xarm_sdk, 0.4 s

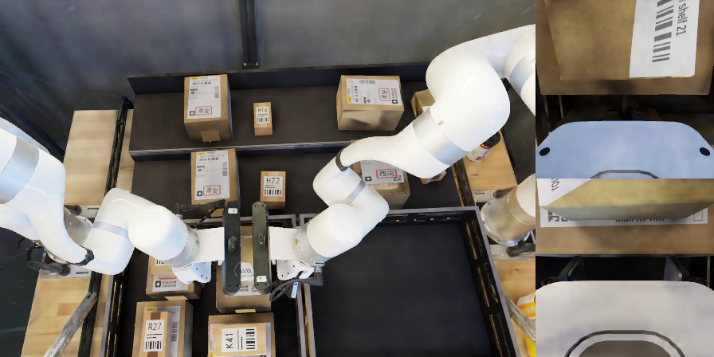R -103 39 72, 0 39 -92, 100 1 0, 80. L -104 186 86, 0 -18 -98, -100 0 0, 0. Camera -321 50 988, 43 0 -90, -4 -100 -2
right.set_servo_cartesian([-102.6, 38.5, 72.3, -179.8, -23.0, 90.3])
right.set_gripper_position(767)
left.set_servo_cartesian([-103.9, 186.2, 85.6, -179.9, -10.5, -89.7])
left.set_gripper_position(0)

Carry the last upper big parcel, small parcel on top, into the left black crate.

right.set_servo_cartesian([-103.3, 33.5, 74.3, -179.9, -23.1, 90.3])
right.set_gripper_position(766)
left.set_servo_cartesian([-104.1, 191.3, 86.5, -180.1, -10.7, -89.6])
